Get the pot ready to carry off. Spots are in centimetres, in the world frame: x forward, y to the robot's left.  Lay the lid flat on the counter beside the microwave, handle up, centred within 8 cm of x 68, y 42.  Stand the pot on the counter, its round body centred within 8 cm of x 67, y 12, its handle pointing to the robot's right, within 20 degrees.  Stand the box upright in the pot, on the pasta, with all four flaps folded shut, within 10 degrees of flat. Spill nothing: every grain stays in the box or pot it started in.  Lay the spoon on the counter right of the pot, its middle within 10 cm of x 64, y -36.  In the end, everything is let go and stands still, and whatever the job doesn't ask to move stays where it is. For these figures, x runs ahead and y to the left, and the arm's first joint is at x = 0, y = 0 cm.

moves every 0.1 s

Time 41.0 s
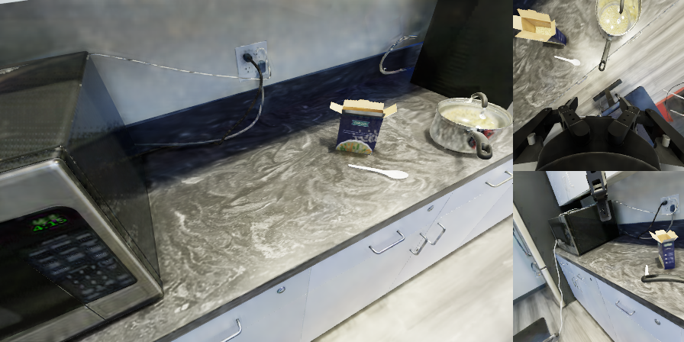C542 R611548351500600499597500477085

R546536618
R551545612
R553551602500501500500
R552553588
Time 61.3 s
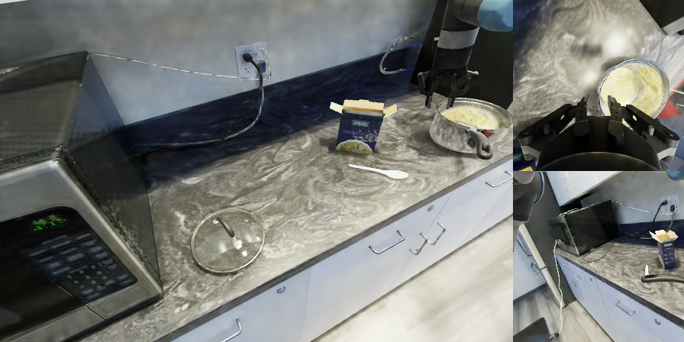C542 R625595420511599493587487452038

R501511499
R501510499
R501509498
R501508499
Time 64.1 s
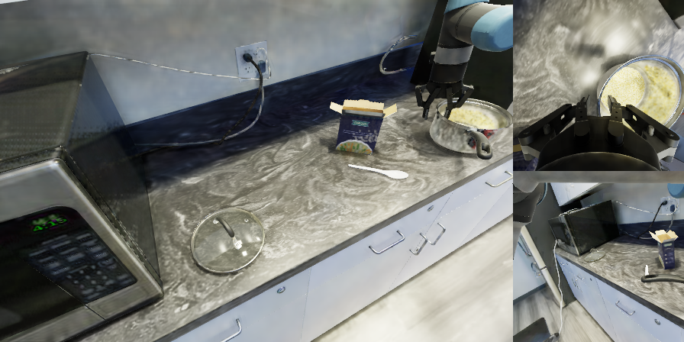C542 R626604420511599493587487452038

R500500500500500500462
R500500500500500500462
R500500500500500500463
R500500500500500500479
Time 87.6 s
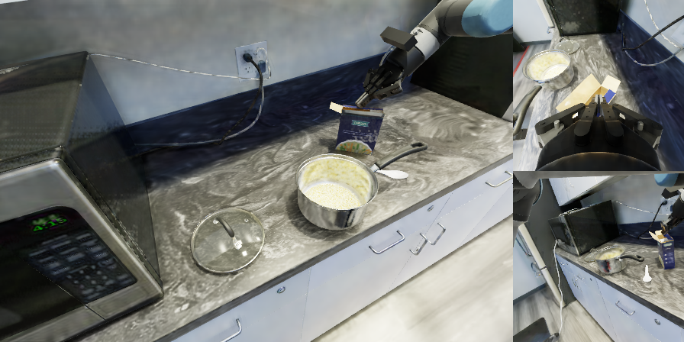C542 R563584411431571484477500597001

R501498500500505500499
R502497501501504500499
R502497502501503500499
R502497502501503500499
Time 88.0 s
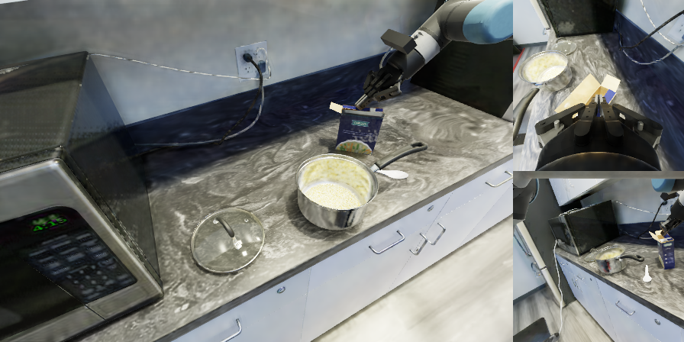C542 R563585411430570486481500598001

R503497502500504500499
R503498501501504500499
R503498501501504500499
R503499501501504500499
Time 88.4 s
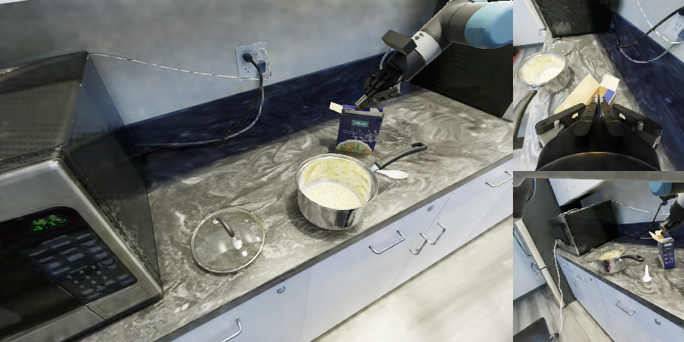C542 R563585411430570490485500599001

R503500501500504500499
R503501501500503500499
R503501501500503499499
R503501501
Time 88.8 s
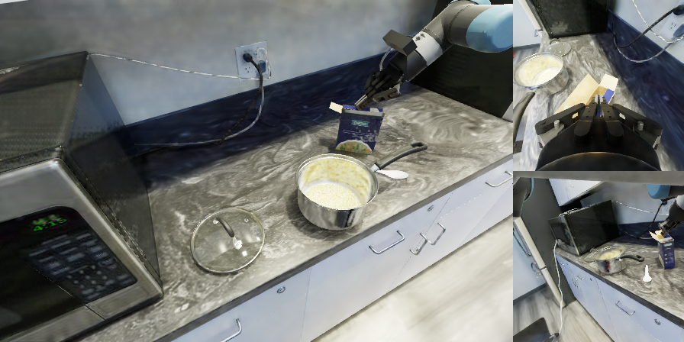C542 R563585411429570492489500599001

R503501501
R503501500
R503501500
R503501500
R503501501
R503501501
R503501501
R503501501
R503501501
R503501501
R503501501
R503501501
R504496500499507500499
R504492500499514500499
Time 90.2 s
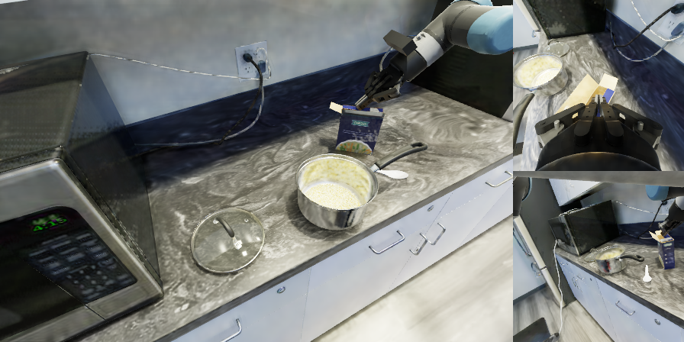C542 R563585411429570495494500600001

R502490496500519500499
R499490493501518499499
R497490489501517499499
R495489489500516500499
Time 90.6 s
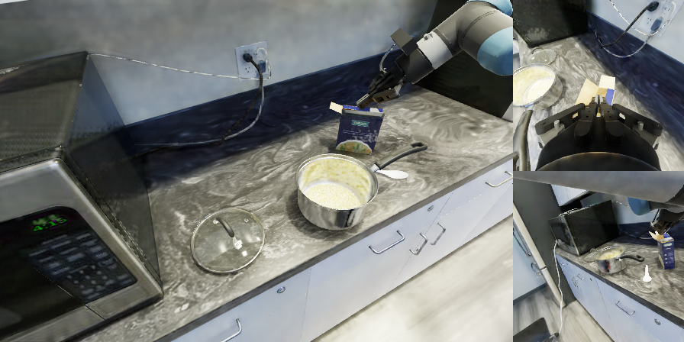C542 R562583408430571511516500599001

R495488489500516500499
R495488490501516500499
R495488489501516500499
R495489489501516500499
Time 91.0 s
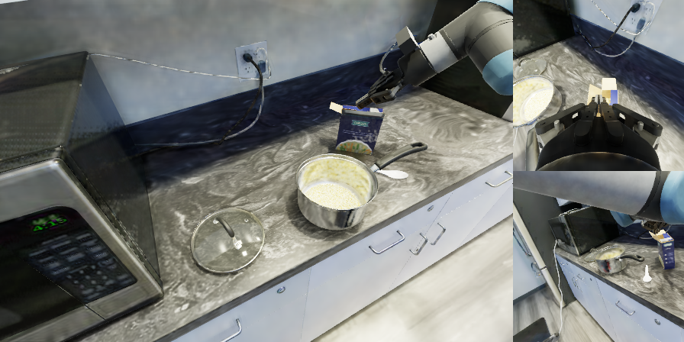C542 R560580404434571524535501594001

R495489489500516500499
R495489489501516500499
R494488489501516500499
R494488489501516500499
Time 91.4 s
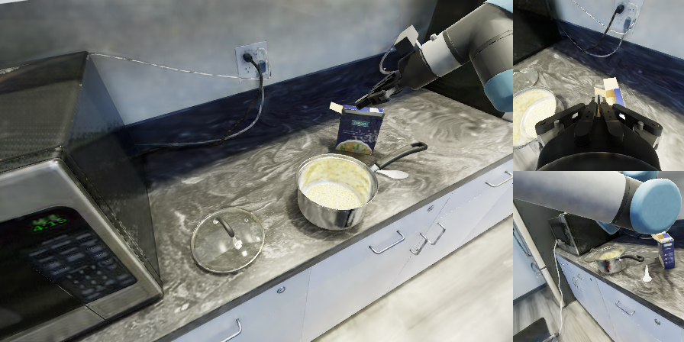C542 R558578399440571537553500585001

R495493489501517500499
R495498490501517500499
R495501490501517500499
R494500490501516500499
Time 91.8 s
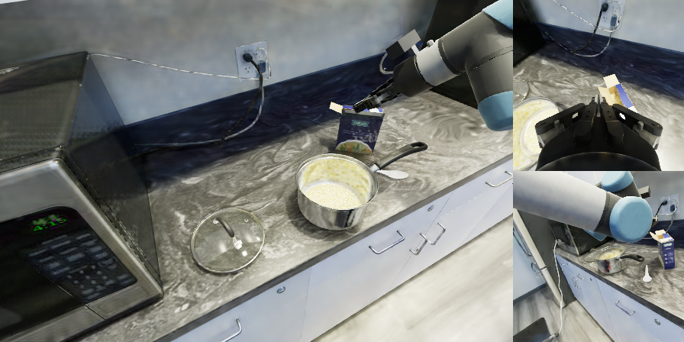C542 R556579396450571549569500572001

R495500490501517500499
R495500490501517500499
R496500492501514501499
R497499494501510501499
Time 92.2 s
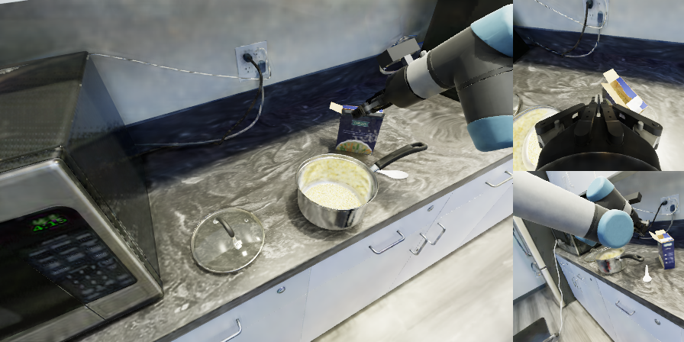C542 R554580392460571557582500558001

R498503498501508501499
R499508501500508500499
R500512502500507500499
R500513503500507500499
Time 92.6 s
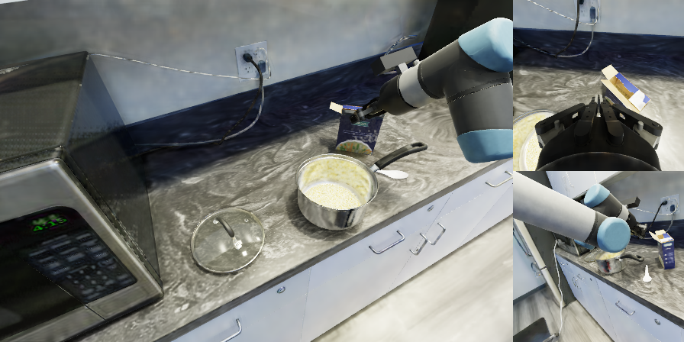C542 R554584392465571561587500550001

R500513503501507500499
R499514504500508500499
R500509502500505500499
R500501508500504500499
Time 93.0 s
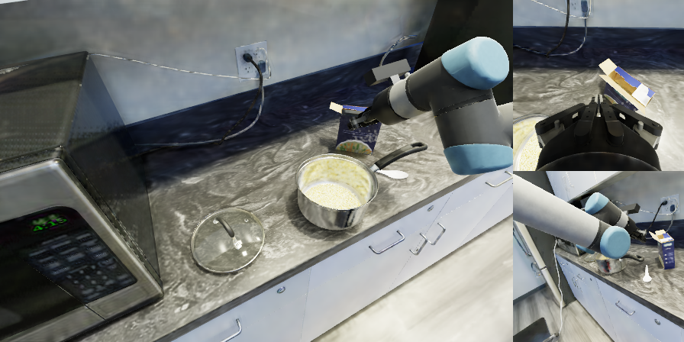C542 R553589392470572563590500543001

R502495513501504501499
R502493518501506501499
R502494518501507501499
R501494513501505500499
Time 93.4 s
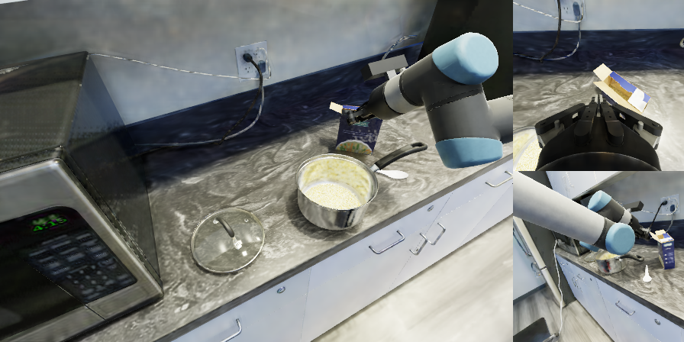C542 R554588398474571565593500537001

R502492512501505500499
R502490512501506500499
R503487515501508500499
R503487515500509500499
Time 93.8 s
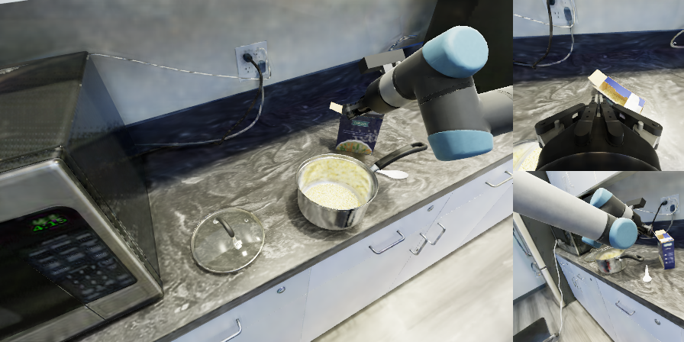C542 R555585401479571567595499530001

R503487515500508500499
R502491516500507501499
R502496517501506501499
R502498518501506500499
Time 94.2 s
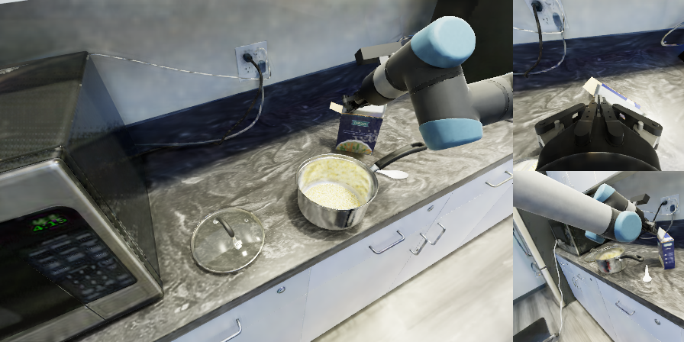C542 R555584407485571568598500522001

R502498519501506500499
R502497519500506500499
R502498518500506501499
R502498518501506500499
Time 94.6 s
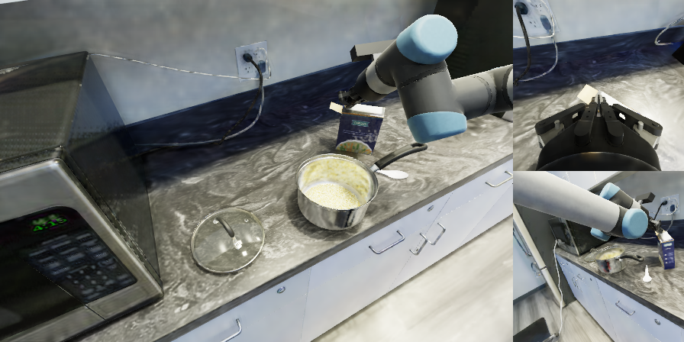C542 R556584413490572569599500515001

R501498516501506500499
R503503512501504500499
R504508508
R504508505
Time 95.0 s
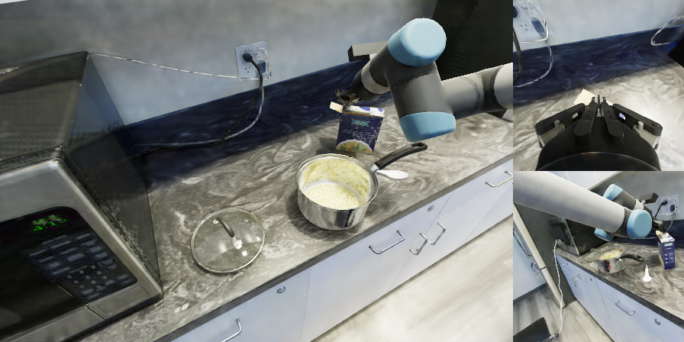C542 R557585417493570571599499511001

R503506503
R502506501
R500501499498504500499
R497496498499507500499
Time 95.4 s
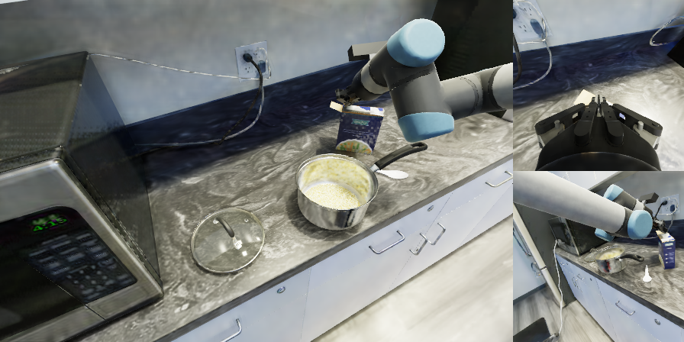C542 R556585417494571571600500508001

R495492497499509500499
R492493496500507500499
R490497494500505500499
R487499492501503500499
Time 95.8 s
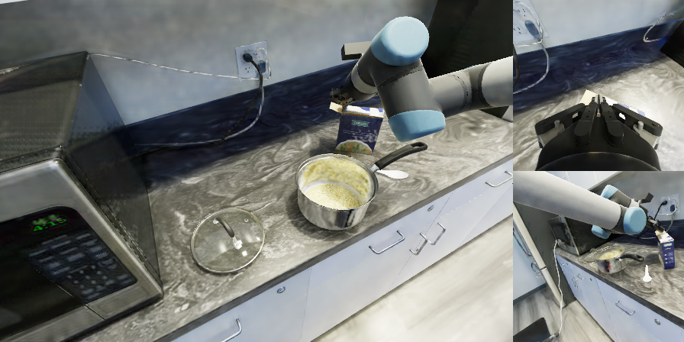C542 R553584414500571570600499500001

R487498492501503501499
R489498494
R490499494500503500499
R489499493500503500499
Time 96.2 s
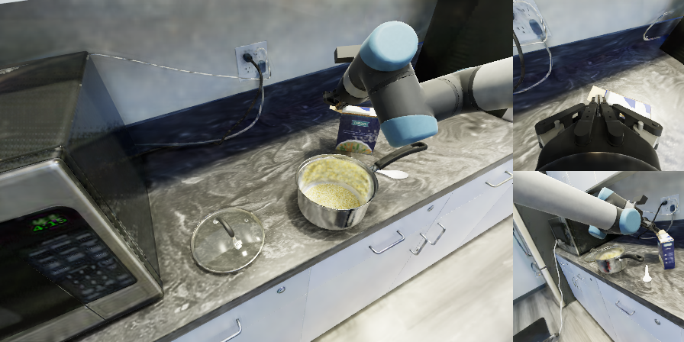C542 R549584411502571570600499497001

R487499492500504500499
R487498492500503501499
R489498494501503500499
R492503497
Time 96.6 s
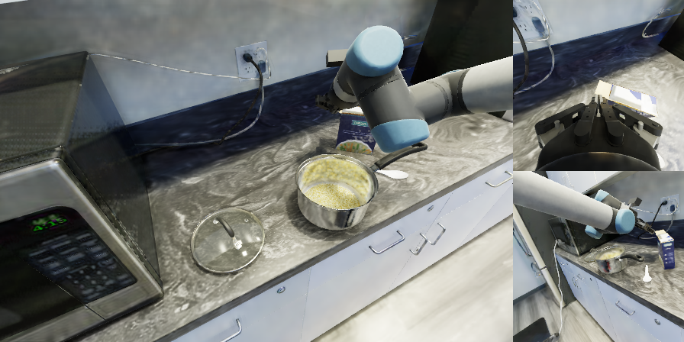C542 R545585408505571570600499494001

R494508499
R495512500
R494512500
R495513500
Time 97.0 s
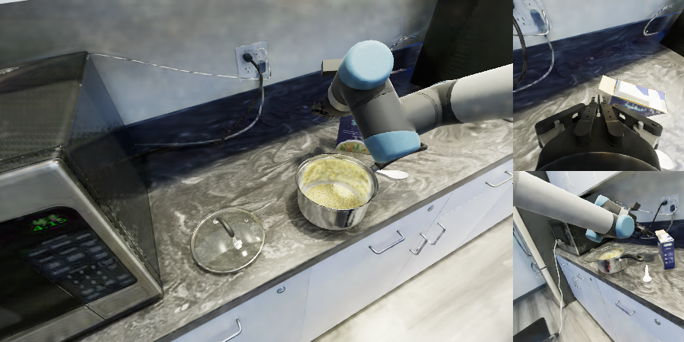C542 R543590407505571570600499494001

R494513499
R495513499
R496509500
R500505506
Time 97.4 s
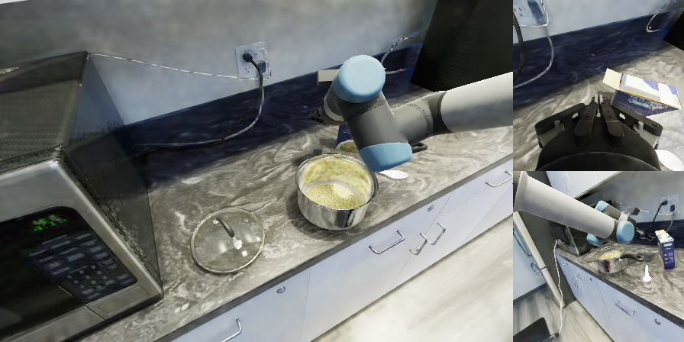C542 R541595407505571570600499494001

R502501513
R503500517
R504500518
R503499514
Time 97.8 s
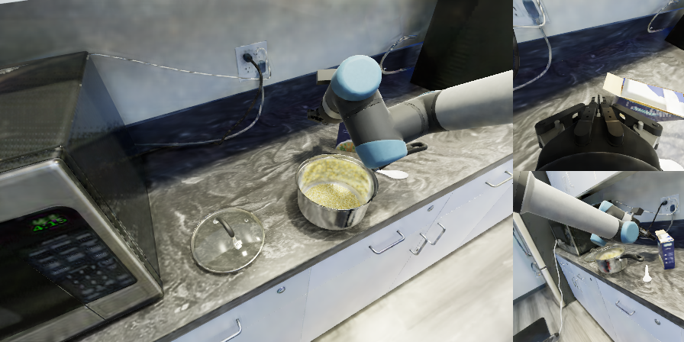C542 R541596412505571570600499493001

R503492509
R502485504
R503480502
R503478503
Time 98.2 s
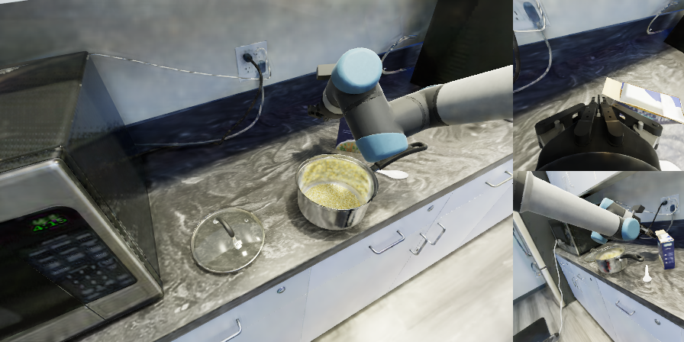C542 R542593412506571570600499493001

R503478503
R507479501
R511481499
R514482498
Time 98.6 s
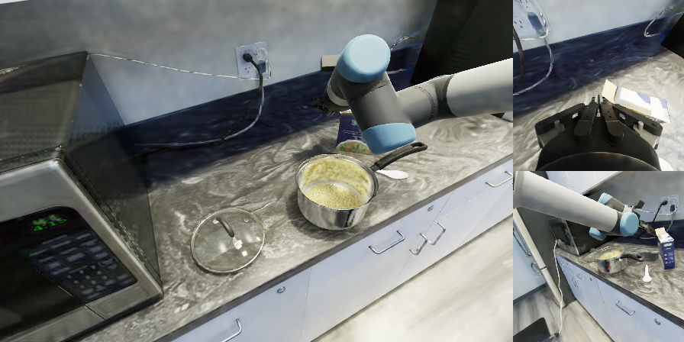C542 R544588412505571570600499494001

R514483498
R512485498
R514488499500498501499
R516490500500495501499
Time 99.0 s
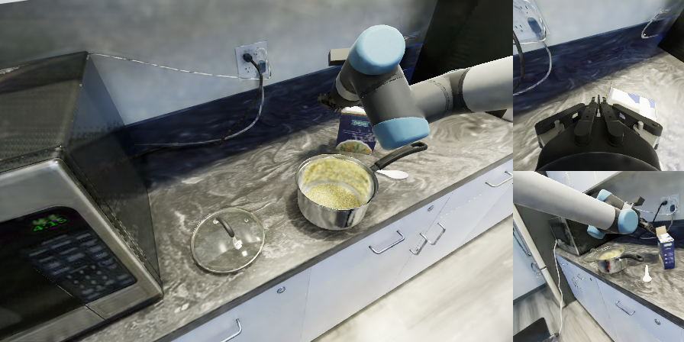C542 R548585410504571570600499495001

R519491501501493501499
R518490501501493501499
R518490501501494501499
R514491501501495500499
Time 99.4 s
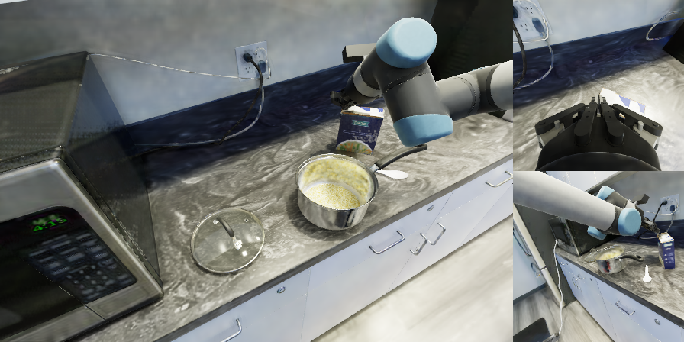C542 R553584410497572570600500504001

R514494504501494500499
R514495506501492500499
R517496507501490501499
R517496506501489501499
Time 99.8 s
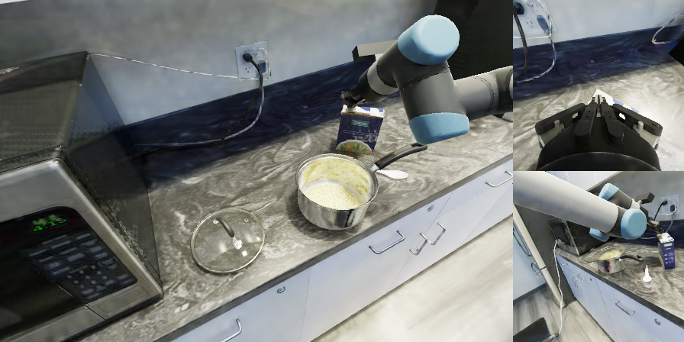C542 R558584411490572569599500515001

R514501504501487501499
R509506502501485500499
R505505501501488500499
R504504500500494500499
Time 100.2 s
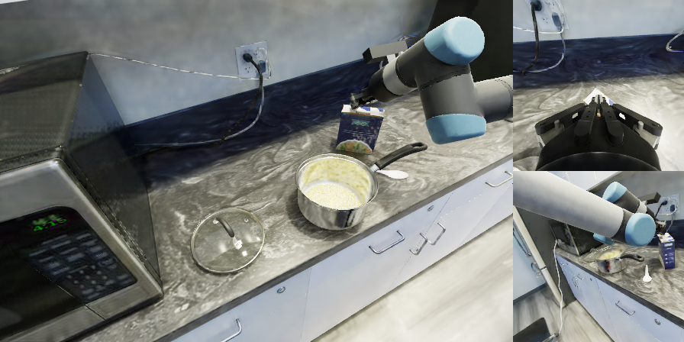C542 R560585412479570568595500530001

R504504500
R505498499499494500499
R506492498499487500499
R506493498499489500499
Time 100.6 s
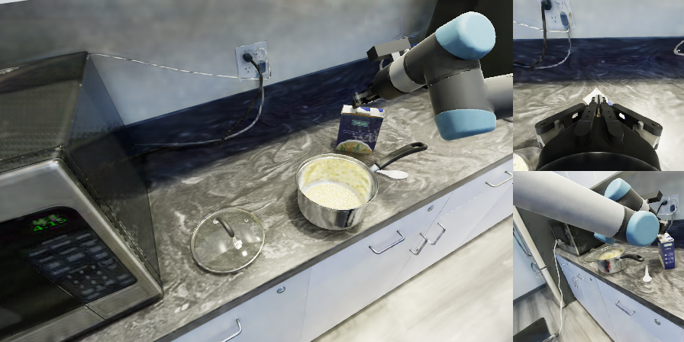C542 R561584412471571564591500540001

R509495498500490500499
R514498497500490500499
R517497495500487500499
R516496495500487500499
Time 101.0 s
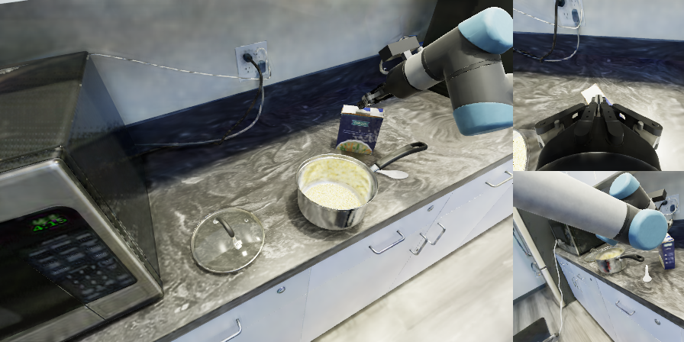C542 R564584410463572559585501553001

R516496495501487500499
R516495496501487500499
R517496495501487501499
R517495495501487501499
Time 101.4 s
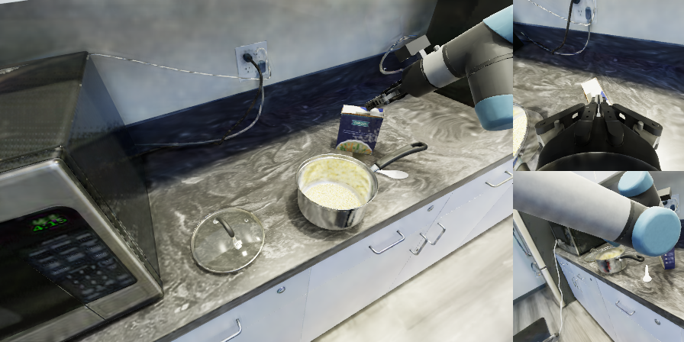C542 R569584408453571552574501567001

R517495495501487500499
R516495496501487500499
R516495496500487500499
R516494496501487500499
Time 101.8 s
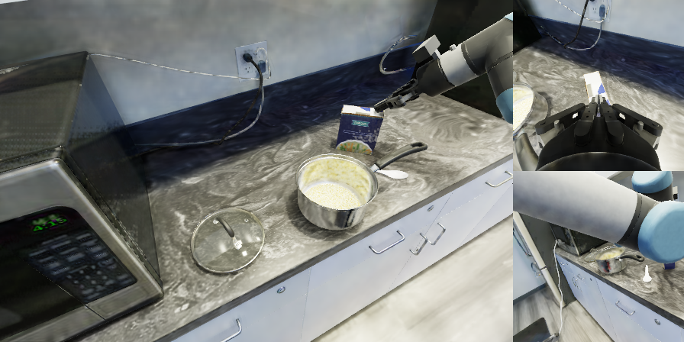C542 R574585405444571543562501579001

R511493498501492500499
R510493499502493500499
R511493499501493500499
R513493499501491500499
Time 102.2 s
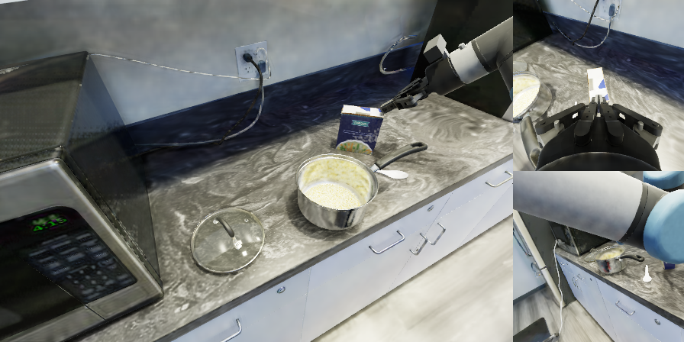C542 R578585404440571536553501585001

R512493499501492500499
R509493500501494500499
R510489500501495498499
R511484500500495497499
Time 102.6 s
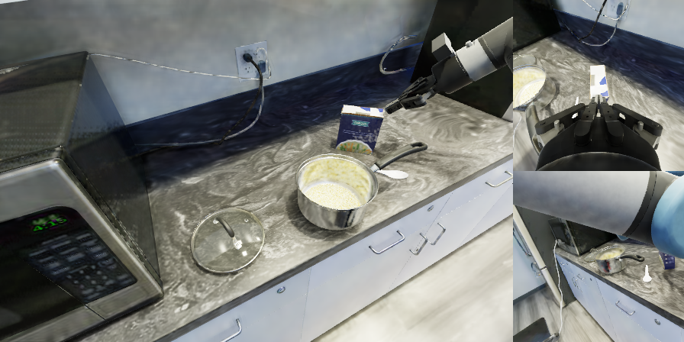C542 R580584403438572530545502589001

R513481499500494495499
R513481498499493495499
R513482499499494495499
R509486501500496497499
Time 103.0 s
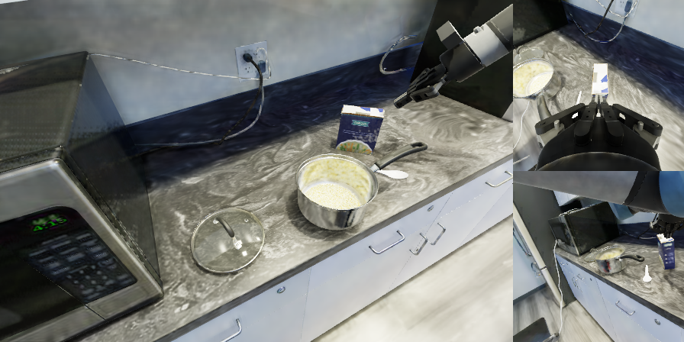C542 R584580401440576523538502593001

R506490502
R503493502
R503494502
R503494502
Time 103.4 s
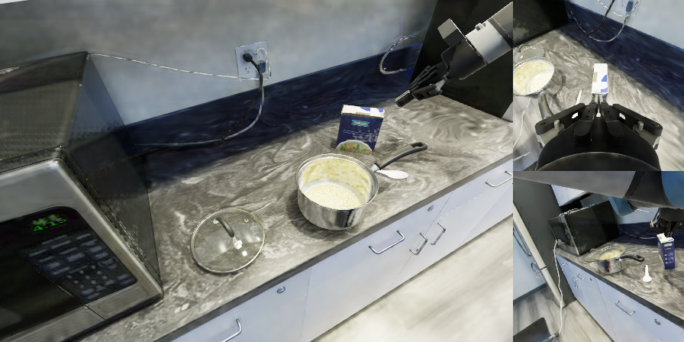C542 R584579401440577523537501593001

R503494502
R502496502
R501498501
hold
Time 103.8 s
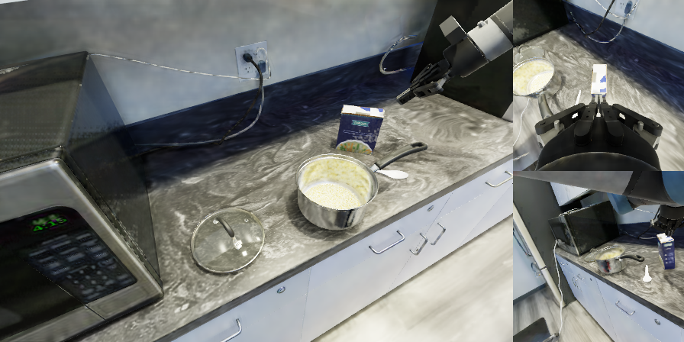C542 R585578402440577524537500593001

hold
hold
hold
R499506501500500500540
R499512501500500500540
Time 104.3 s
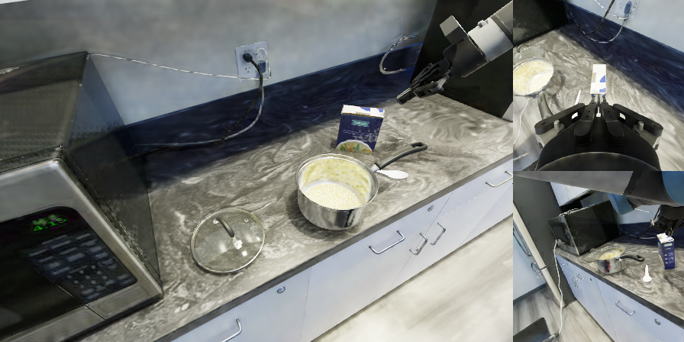C542 R585578402440577524537500593009

R498517501500500500540
R497519500499500500540
R496520499499500500540
R496520499499500500536
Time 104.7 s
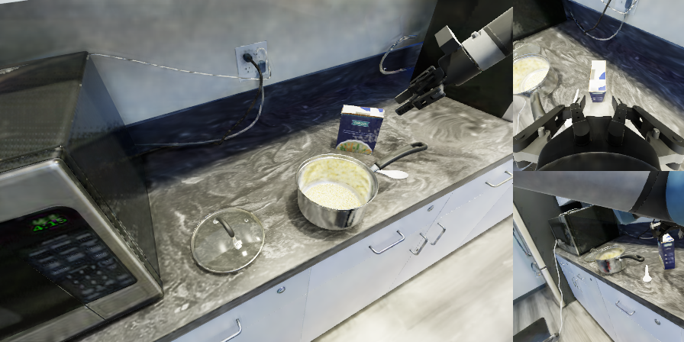C542 R585583403440577525537499593061

R495519499499500500523
R494518500499500500510
R494514500
R493513500
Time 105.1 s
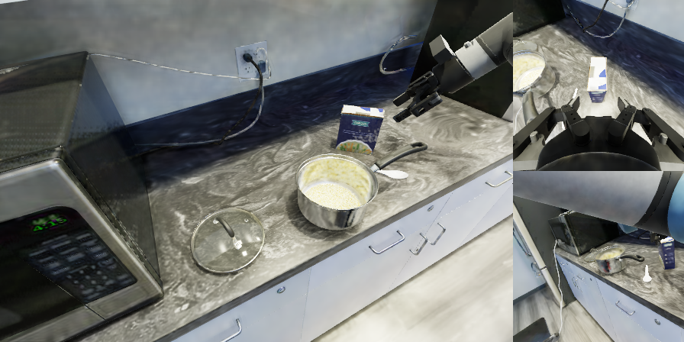C542 R584588403441577525538499593078

R492512500
R491513500
R492512500
R493511500
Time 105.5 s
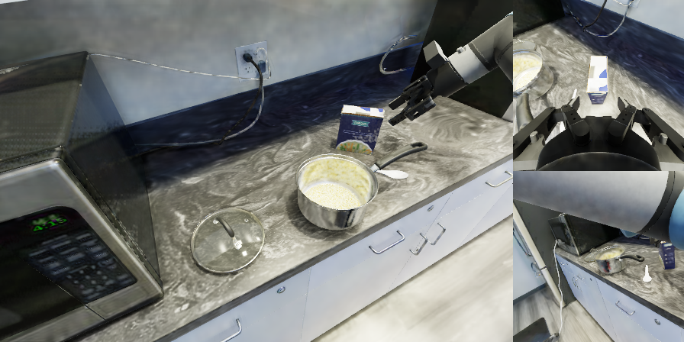C542 R581590404441577525538499593078

R493510500
R494509500
R494509500
R495508501
